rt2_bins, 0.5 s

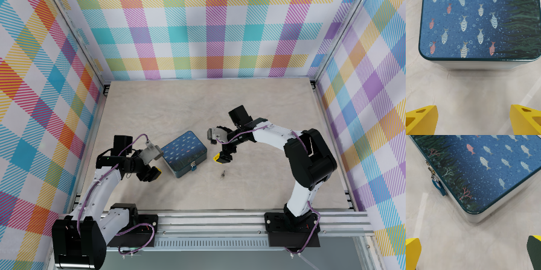R 289 -24 91, -2 70 -71, 100 3 1, 92. L 209 227 100, 35 -44 -83, -78 -62 0, 62. Camera -165 9 966, 51 2 -86, -1 -100 -3

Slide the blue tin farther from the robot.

0 128 128 128 129 128 128 6 128 127 128 127 129 127 89
